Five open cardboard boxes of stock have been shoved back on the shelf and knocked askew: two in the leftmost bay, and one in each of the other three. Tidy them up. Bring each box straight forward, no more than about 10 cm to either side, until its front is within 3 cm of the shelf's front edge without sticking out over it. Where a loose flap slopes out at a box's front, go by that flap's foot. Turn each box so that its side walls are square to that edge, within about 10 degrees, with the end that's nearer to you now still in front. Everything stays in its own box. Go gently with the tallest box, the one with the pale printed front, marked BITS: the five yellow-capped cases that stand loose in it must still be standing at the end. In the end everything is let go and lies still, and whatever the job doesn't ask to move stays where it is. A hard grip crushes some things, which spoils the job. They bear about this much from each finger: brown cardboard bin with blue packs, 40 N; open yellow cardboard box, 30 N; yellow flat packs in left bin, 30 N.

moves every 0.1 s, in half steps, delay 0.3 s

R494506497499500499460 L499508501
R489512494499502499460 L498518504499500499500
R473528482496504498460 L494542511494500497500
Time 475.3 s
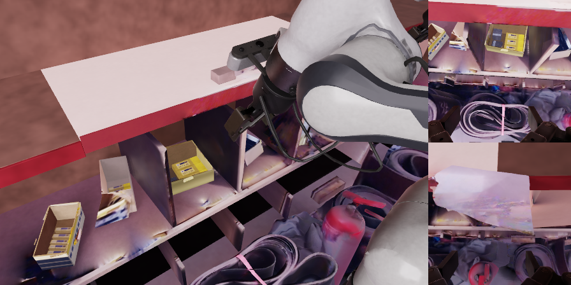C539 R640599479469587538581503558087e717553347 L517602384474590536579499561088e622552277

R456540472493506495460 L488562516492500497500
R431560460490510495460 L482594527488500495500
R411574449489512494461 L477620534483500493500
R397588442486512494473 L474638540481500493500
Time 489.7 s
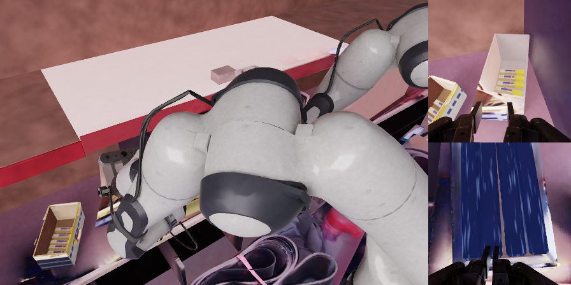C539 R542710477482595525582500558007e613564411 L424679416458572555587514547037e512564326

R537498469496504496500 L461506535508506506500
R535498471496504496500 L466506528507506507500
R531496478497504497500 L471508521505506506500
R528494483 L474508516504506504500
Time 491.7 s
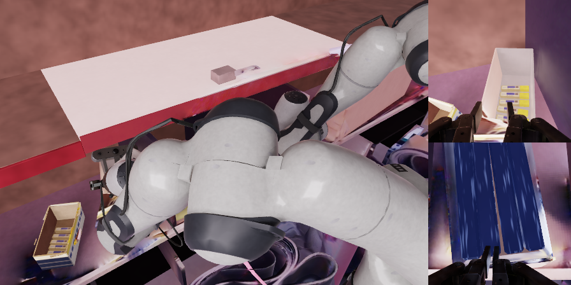C539 R546708475484596524583500555007e614562409 L417681424458568561588515544037e507575324

R497502503 L503496497
R497502503 L503496497
R497502503 L503498497
R497502503 L504500496
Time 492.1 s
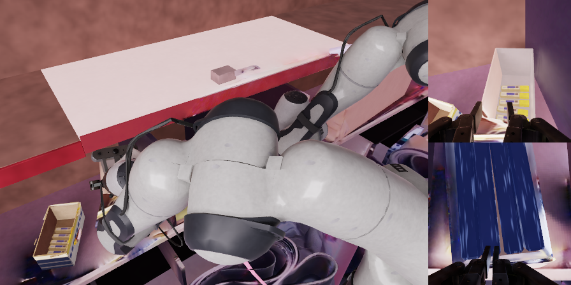C539 R546708475484596524583500556007e614562409 L417681424458568561588515544037e507575324

R497502503 L504502496
R497502503 L504502496
R497502503 L502502496
R497502503
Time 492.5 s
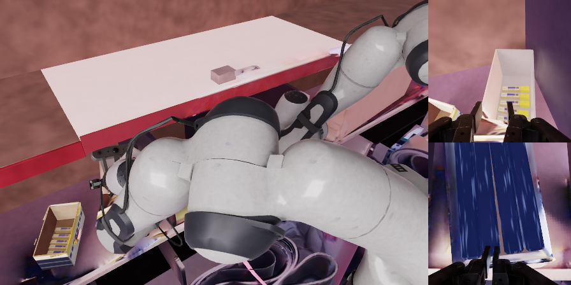C539 R546708475484596524583500556007e614562409 L417680424458568561588516544037e507574324

R497502503
R497502503
R497502503
R497502503
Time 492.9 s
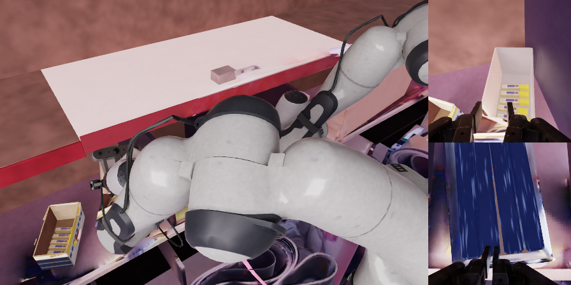C539 R546708475484596524583500556007e614562409 L417680423458568560588516544037e507574324

R491486511507500505522 L497504511
R486472521512500508522 L493508519
R488448505519494515521 L486518545500498497500
R494428484523490520507 L475528565
R504422448516482521500 L468538566
R511422417508476517500 L466550561499496496500
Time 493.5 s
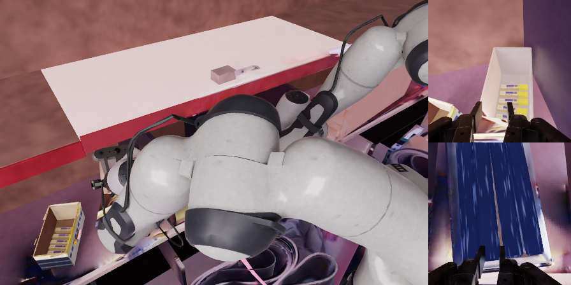C539 R544706477480594528583500556030e615561409 L418681425459568560589516543037e507574326

R516424407499472514500 L466558549499496493500
R519424410495470512500 L469566531496494493500
R519424413494466511500 L471570518493494493500
R520426415495466512500 L474572510490494492500
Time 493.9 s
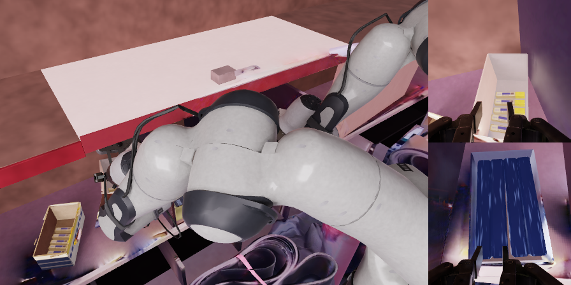C539 R544698469468589533577503564029e619556410 L417683433459570559589517542037e507577333

R520428412497466511500 L478570509490496492500
R520432409497464511500 L481568509490496492500
R519434405497464511500 L481566506490496492500
R519436405497466511500 L486556499492494491500
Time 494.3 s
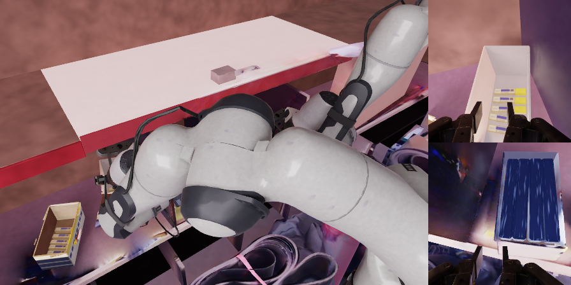C539 R545690457458587526565509575029e628547416 L416690434460574555589517542037e506580337

R520436406497468511500 L490546492493494493500
R522438405494468511500 L496536487495494491500
R521438403494470511500 L504528480495494491500
R523438406494470511500 L511522474495492488500
